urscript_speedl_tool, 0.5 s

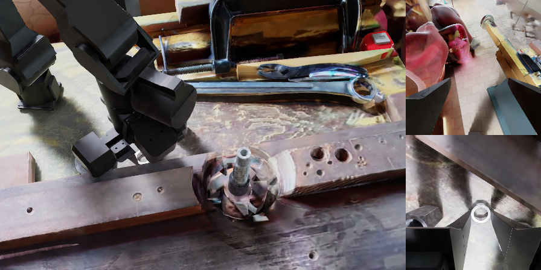R -93 596 340, 7 99 -8, -74 0 -67, 28. L 98 344 895, 76 65 -6, -8 0 -100, 86. Camera 614, 1 85 53, 100 -1 0

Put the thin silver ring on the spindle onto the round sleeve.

speedl(in_tool([0.065, -0.016, -0.160, 0.03, 0.03, -0.18]), a=5) # right
rq_move(191) # right
speedl(in_tool([0.000, 0.000, 0.000, 0.00, 0.00, 0.00]), a=5) # left
rq_move(0) # left
